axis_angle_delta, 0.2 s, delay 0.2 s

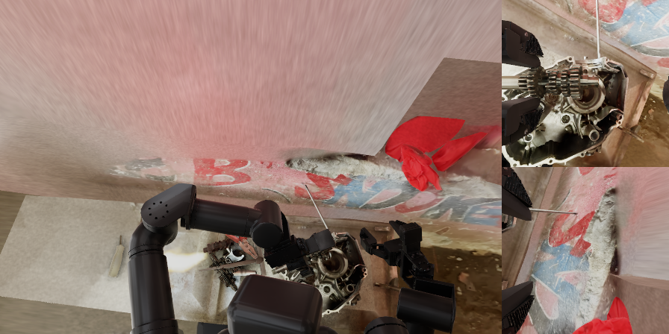R 373 -349 229, 79 18 -59, 23 -97 2, 82. L 274 -120 185, 11 -35 -93, -95 -31 1, 41. Camera 64 44 1300, 43 0 -90, -1 -100 -1

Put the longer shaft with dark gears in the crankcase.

left position: -1.2 -9.9 -2.8; rotation: -0.35 -0.22 0.91 16.3; gripper: 0.0
